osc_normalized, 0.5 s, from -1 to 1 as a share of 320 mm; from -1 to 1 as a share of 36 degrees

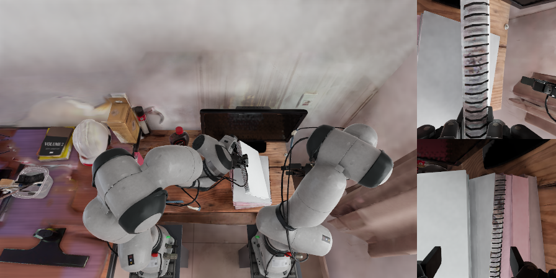R 336 -386 206, 21 83 -52, 0 -54 -84, 80. L 325 -159 301, 6 -61 -79, 8 -79 61, 26. Camera -120 7 1327, 51 1 -86, 0 -100 -1

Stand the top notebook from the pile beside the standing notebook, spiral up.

[0.001, 0.001, -0.001, 0.000, 0.000, 0.000, -0.79, 0.012, 0.003, 0.087, 0.384, 0.038, -0.005, 0.99]
